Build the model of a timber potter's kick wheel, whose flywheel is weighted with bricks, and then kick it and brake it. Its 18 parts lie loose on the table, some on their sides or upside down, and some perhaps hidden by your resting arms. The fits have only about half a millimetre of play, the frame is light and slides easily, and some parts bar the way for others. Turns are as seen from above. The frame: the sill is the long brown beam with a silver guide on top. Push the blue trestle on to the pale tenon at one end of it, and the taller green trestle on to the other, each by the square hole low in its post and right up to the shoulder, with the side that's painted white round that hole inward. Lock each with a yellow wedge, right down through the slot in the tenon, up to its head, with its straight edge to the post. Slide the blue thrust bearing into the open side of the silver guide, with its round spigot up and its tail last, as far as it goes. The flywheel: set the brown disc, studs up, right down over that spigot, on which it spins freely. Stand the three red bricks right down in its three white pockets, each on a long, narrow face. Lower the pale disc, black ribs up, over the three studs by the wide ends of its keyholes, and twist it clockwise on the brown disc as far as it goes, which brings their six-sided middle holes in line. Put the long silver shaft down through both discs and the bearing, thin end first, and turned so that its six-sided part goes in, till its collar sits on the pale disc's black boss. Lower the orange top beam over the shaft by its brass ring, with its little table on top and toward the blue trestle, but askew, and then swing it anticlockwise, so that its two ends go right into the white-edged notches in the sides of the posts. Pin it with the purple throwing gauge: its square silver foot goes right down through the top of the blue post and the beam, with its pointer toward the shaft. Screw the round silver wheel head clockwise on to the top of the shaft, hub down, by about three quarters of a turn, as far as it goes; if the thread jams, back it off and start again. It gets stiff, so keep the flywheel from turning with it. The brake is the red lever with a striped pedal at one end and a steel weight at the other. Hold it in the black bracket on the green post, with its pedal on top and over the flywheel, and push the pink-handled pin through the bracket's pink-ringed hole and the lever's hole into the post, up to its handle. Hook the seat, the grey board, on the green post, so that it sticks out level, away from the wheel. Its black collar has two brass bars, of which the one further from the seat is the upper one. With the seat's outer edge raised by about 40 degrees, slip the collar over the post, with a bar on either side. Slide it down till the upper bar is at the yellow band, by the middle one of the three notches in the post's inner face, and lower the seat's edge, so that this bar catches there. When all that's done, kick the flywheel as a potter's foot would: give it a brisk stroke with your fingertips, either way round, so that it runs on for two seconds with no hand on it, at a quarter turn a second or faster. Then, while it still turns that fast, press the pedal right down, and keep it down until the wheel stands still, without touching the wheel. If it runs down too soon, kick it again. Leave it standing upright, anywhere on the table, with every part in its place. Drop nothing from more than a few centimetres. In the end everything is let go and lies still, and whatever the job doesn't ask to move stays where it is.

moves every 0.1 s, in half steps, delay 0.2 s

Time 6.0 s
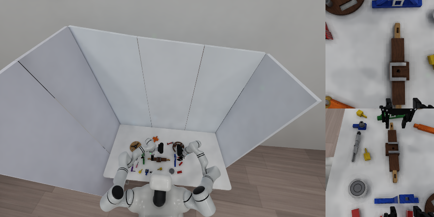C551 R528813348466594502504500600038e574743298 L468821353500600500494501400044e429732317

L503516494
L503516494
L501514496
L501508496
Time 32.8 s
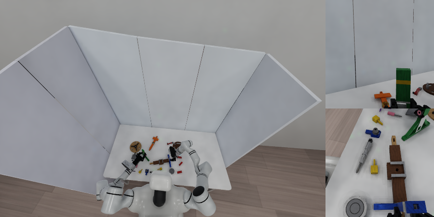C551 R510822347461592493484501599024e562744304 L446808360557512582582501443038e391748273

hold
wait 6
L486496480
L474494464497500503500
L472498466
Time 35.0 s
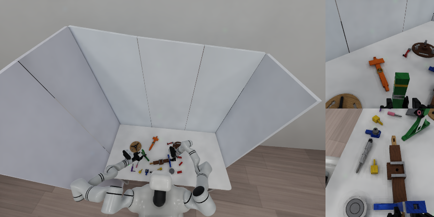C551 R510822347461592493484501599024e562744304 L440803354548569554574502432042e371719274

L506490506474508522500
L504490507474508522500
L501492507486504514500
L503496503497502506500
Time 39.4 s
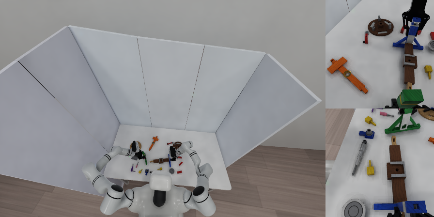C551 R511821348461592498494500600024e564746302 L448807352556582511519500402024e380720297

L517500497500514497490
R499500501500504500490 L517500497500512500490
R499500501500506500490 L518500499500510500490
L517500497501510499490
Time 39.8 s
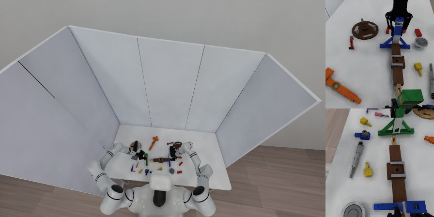C551 R511821348461592499499500600024e564747301 L451808350558582503506500400024e384722301

R499500501501506501490 L516502496501510499490
L513500499500510500490
L510498502
L506498503
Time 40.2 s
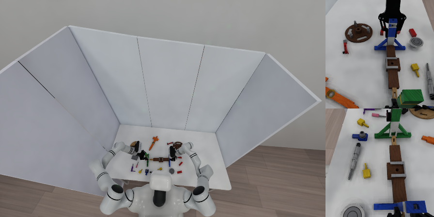C551 R511821348461592501501500600024e564747300 L453808349557582499498500400024e386722303

L504498501
L504498501
L504498501
hold
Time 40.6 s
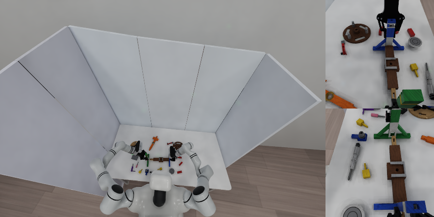C551 R511821348461592501502500600024e564747299 L454808349557582499497500400024e387722304

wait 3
L506500500
L511502500501498499490
L511502500
L507504499
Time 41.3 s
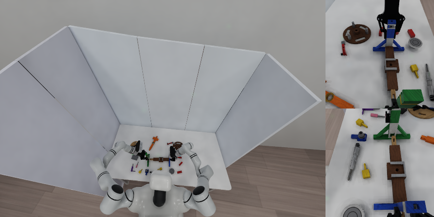C551 R511821348461592501502500600024e564747299 L456808350558581500498501400024e387722304

L507502499
L510502499
L511500500
L507500499
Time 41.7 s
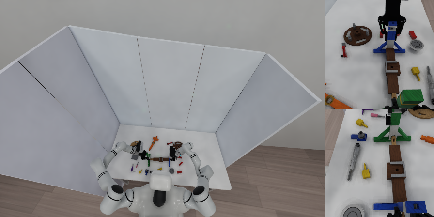C551 R511821348461592501502500600024e564747299 L457808350558581500499501400024e387723304

hold
hold
hold
R499500499499500499490 L513502499
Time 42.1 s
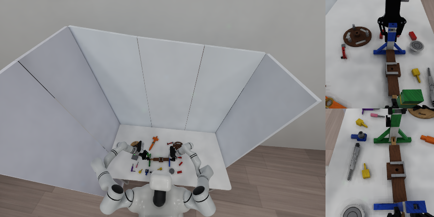C551 R511821348461592501502500600024e564747299 L458808350558581500498501400024e388723304

R499502499 L524502499
L521500499
R499502501500498497490 L517500500
R499502501500498494490 L517500500
L518500499
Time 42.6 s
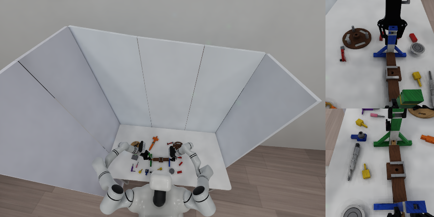C551 R510821348462592501502500600024e564747300 L462809349558582500499501400024e389723305

L514500500499500501490
R499502499500500497490 L514500500
L516498502
L508500500
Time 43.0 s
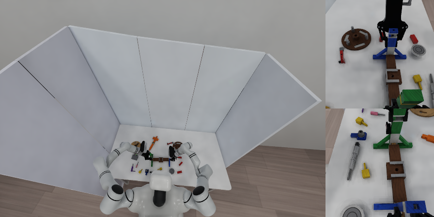C551 R510822349463593501502500600024e563747300 L465809349558582499499500400024e390724307

R500502500 L503502500
R499504501 L503504500
R497504500
hold
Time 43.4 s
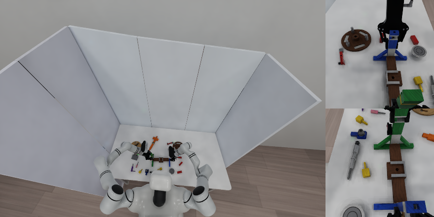C551 R510822348464593501502500600024e563747300 L466809349557582499499500400024e391724307

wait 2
R500500500
hold
R500500500501500499514 L500500500500500500514
R500500500501500499509 L500500500500500500511
R500500500499500499507 L500500500500500500509
R504504499
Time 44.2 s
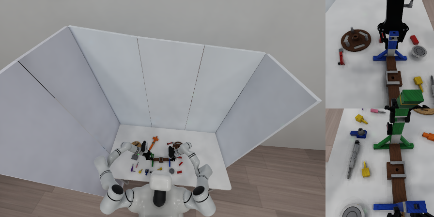C551 R510822349464593501501499600032e563747300 L466809349558582499499500400033e391724307

R504502499
hold
R516468499 L479472501
R527436499 L459444501
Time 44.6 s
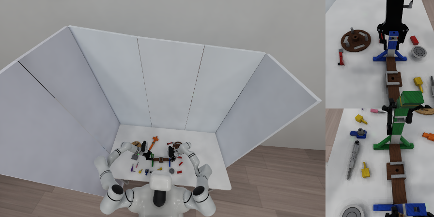C551 R510822348465594501501500600032e564747301 L466809349558582499499500400033e390723306

R541438485500500506500 L458458497504488499500
R549456467498496510500 L465486484506478497500
R551472461497498508500 L469500480504478496500
R533472454497496514500 L465502478506476494500
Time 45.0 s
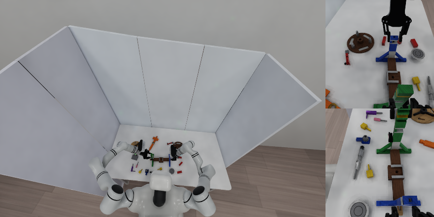C551 R516811345461592499499500600032e570746298 L461801348559580505506502400033e383719301

R518472441495492521500 L462506470506474494500
R512480449496494518500 L465508473504478496500
R485500459497496520500 L465512470504478496500
R457514461497494523500 L462514461504474493500
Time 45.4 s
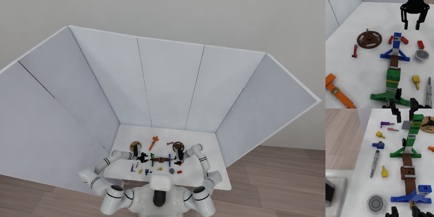C551 R520805335450586496494502600032e576747290 L454802343561578518522505403033e374719286

R452516465497494520500 L462516461504478493500
R449526480497496517500 L462520461504478493500
R444536488497496517500 L462522458506476492500
R445536489497496517500 L464524457503478492500
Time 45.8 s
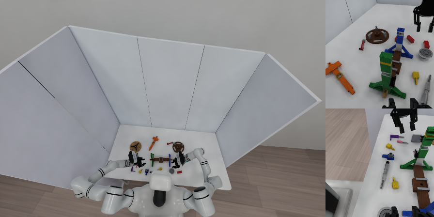C551 R511808329438578492489501599032e575751285 L447805336561573531538508408033e371720270

R449540497498496516500 L468524459503478489500
R448546501498496516500 L468528459504476487500e537540386
R452542502497496514500 L468530459500474486500
R453544506498498513500 L474532461500474486500
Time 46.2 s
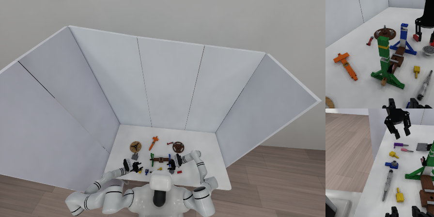C551 R501817328430571489486501599032e568755285 L440810328560568543551510414033e374725250

R453550509500498511500 L474534461504474485500
R457544508498498510500 L479532464502478484500
R474520505 L485532473500478483500
R490502504 L486530480504480485500
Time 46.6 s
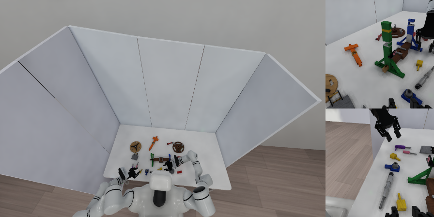C551 R493826328425565487484501599032e562755288 L434816321558562553563508422033e384732234

Re511494506 L489528480503480486500
Re513494504 L494516489503486489500
R504500504 L500516497503490492500
R504500501 L503518503502492493500
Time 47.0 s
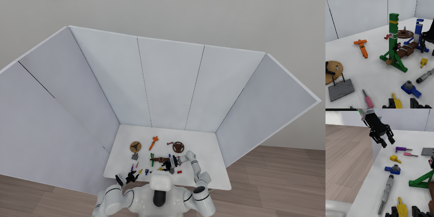C551 R490828328424564487483501599032e560755291 L431822317556555562572504431033e395739228

L506516503502494493500
L503512506503494494500
L504512504501494496500
L504510504501494496500
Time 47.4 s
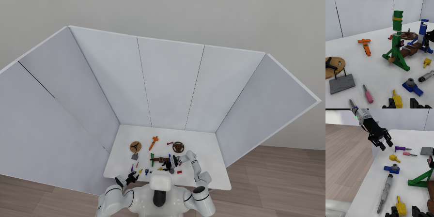C551 R491828329424564487483501599032e561754291 L431826316554552566576502436033e400743228

L504510504503494494500
L504508504501496496500
Re510494504 L503502503
Re510494504
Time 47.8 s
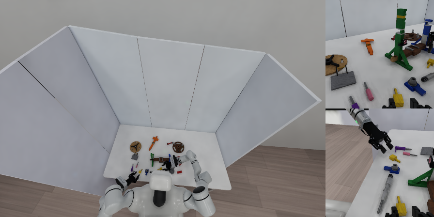C551 R491828329424564487483501599032e561754291 L432828317553550568579501438033e403745229

hold
hold
hold
hold
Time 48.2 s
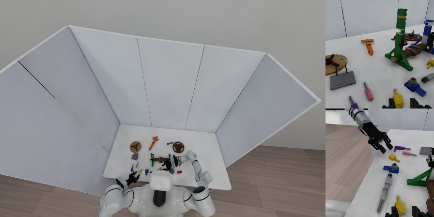C551 R491828329424564487484501599032e562754291 L432828317553549569579500438033e403745230

hold
hold
hold
R487512501 L510510513
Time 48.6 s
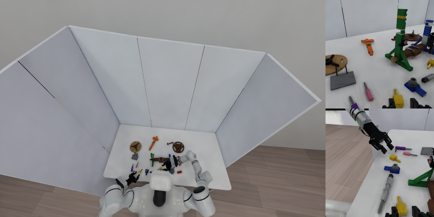C551 R491828328424564487484501599032e562754292 L432828317553549569579500438033e403746230

R477520500 L515516521
R472518494 L519514523
R477514494 L517514517
R486510497 L510508510
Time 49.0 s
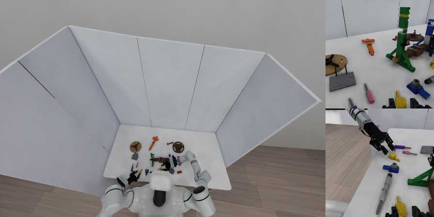C551 R488830329424564487484501599032e560754292 L434830321553549569579500439033e404747232

R489508497 L508506509
R487508496 L508508509
R486508497 L511508509
R486508497 L510508507
